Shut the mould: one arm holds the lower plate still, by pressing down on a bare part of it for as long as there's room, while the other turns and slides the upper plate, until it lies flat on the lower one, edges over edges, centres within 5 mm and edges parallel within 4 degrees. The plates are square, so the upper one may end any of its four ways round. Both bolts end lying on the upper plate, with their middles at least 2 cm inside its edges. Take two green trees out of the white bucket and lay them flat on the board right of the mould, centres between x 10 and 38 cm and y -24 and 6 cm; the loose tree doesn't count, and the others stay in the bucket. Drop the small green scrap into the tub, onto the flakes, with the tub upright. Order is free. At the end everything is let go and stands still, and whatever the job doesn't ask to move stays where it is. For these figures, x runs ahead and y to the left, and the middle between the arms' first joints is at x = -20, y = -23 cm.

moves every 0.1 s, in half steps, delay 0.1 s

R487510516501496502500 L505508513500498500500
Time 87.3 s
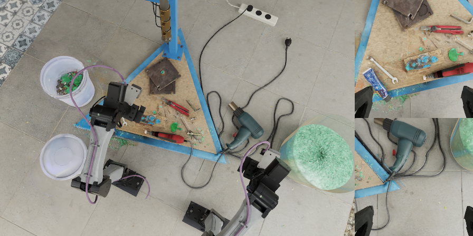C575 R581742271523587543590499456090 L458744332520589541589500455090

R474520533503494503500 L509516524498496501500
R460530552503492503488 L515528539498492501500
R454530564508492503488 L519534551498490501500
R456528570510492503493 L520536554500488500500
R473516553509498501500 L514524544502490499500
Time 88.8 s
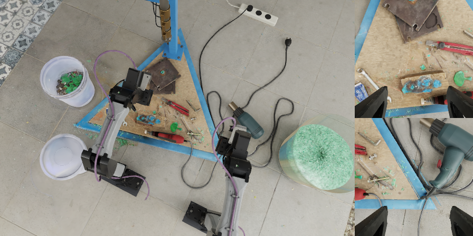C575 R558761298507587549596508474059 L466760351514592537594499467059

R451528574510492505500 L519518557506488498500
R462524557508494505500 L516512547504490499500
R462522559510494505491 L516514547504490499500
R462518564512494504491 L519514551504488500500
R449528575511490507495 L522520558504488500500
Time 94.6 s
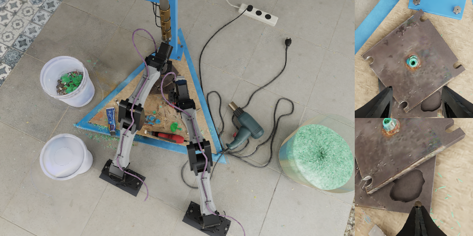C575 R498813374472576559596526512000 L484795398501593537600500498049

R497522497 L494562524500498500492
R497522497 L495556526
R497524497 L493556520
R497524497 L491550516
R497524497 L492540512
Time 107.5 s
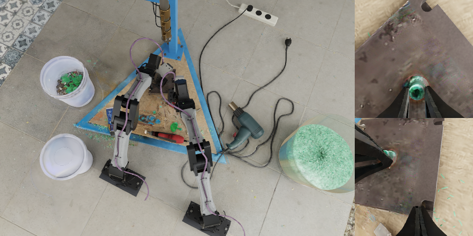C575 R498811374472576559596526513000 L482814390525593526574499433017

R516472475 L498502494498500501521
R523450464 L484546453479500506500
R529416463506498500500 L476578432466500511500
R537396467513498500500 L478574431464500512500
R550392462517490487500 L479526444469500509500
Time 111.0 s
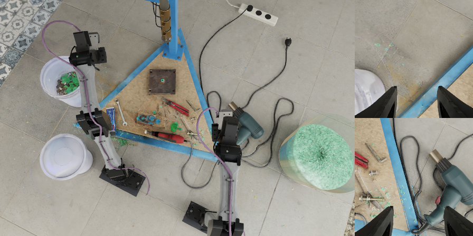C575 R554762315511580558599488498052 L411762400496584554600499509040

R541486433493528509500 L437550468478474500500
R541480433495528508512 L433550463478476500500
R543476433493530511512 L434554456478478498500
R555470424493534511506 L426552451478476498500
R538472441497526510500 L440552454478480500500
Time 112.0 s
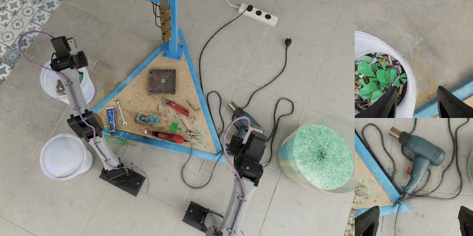C575 R575753294524585547592495462078 L386763392485585550594497534040

R528476434496524512512 L450528429477480496500
R538472430496528512506 L448526425477480496500
R529480440496524512500 L455524431480482497500
R504490460498514511500 L460522434477482496500
R489500476497506510500 L469524439476484494500
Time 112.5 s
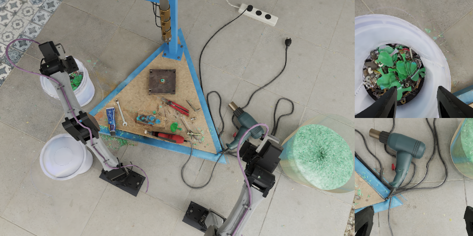C575 R584747284528586542586497449089 L376764385481587546590497543040

R485504484499504509500 L472526442476486494500
R489500487500504506500 L472534449476486492500
R489500489500502506500 L477546451473488491500
R489500489500502506500 L481552456473490491500
R492498490 L484564459470490490500
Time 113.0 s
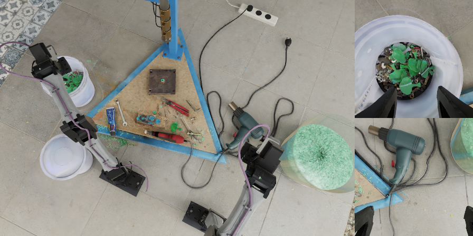C575 R583747283527588540585498448089 L370758381478587545587497549040

R495496491 L484570459470490488500
R498496494 L483568460470490490500
L485564461470492490500
L490562463473492491500
L494560468474494493500
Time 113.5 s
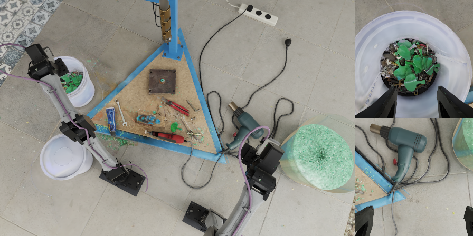C575 R582747282525588540585500447089 L367759378478588542586497551040

L499564468473494491500
L499564470473494491500
L498562471476496492500
L497554475478496493500
L499536479485498495500
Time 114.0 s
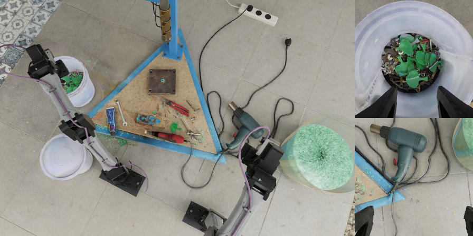C575 R582747282525588540585500447089 L367763377479591536585498552040

L500520487490498497500
L502508493
L502504499
hold
hold
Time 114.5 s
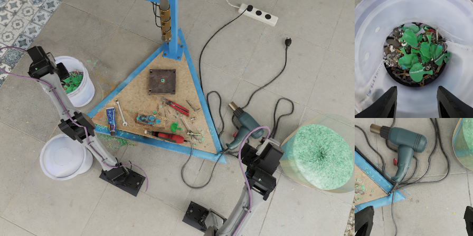C575 R582747282525588540585500447089 L367767374481593531584500554040

hold
L501498504
L501496504
L501498504
L501498502
L501498504
L501496502
L501498502
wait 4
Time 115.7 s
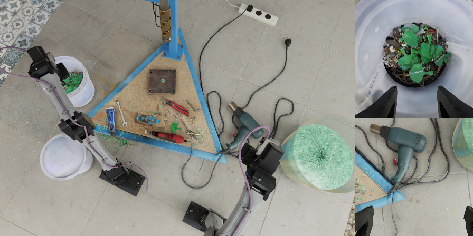C575 R582747282525588540585500447089 L367767374481593531584500554040

L500496500
L500494500
L500494500
L494504502505494502500
L489516504507486506500
L479532508507472506480
L465526515510460509480
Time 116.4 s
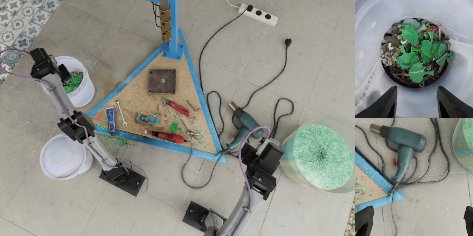C575 R582747282525588540585500447089 L367773374481594528582500557036

L454520520514452514489
L454532520512448515500
L455550517509446514500
L456554519509446514500
L458572518509450512500
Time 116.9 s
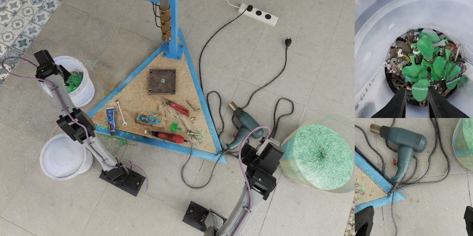C575 R582747282525588540585500447089 L360780376468591526563500577021

L463590514505452509500
L473598508503466507500
L481590507500480506500
L488576507500490506500
L487550511503494507500
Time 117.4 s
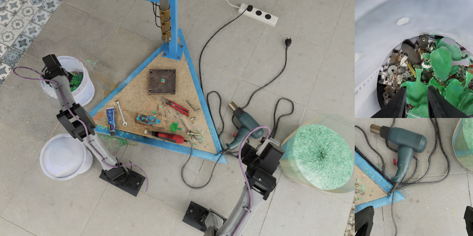C575 R582747282525588540585500447089 L356796376461590520545500589021

L490544508502496506500
L492542507
L495544504
L496546501
L497540499
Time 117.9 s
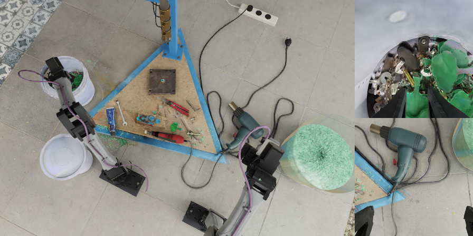C575 R582747282525588540585500447089 L355801378460589522544498590021

L497536499494498502500
L497536499494498502500
L499538496494500502500
L500540496494500502500
L500536496494500502500
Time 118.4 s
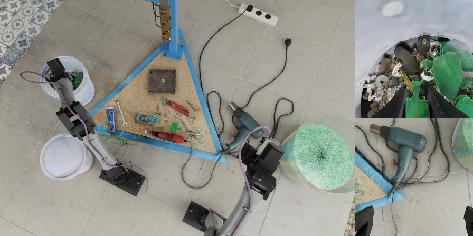C575 R582747282525588540585500447089 L355805378459589522544498590021

L499530496494500502500
L499524496494500502500
L499524496494500502500
L500524494492500501500
L500524494492500501500
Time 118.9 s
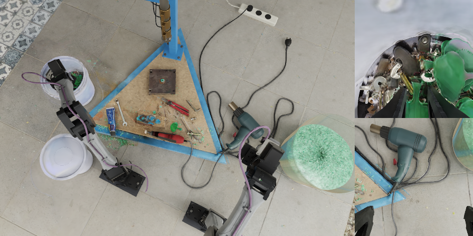C575 R582747282525588540585500447089 L354806378459588522544498590021

L502520493494500500500
L500510496
L501510497
L501508497
L501508497
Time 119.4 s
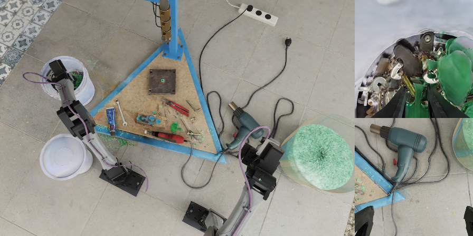C575 R582747282525588540585500447089 L354808378458588521543500590021

L501508497
L501508497
L501508497
L501508497
L501508497
L501508497
L501508497
L501508497497500499480
L501508497497500499480
L504508499499500498493
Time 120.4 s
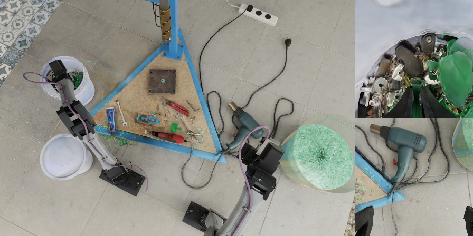C575 R582747282525588540585500447089 L354808378457588520543501590008

L504506500499500498494
L504506499499500498494
L504508499
L504508499
L504508499
L504508499
L504508499
L504508499
L506508498
L506508500
L504500499
L504492499
L504478499
L504462499
L504444499
L504426500
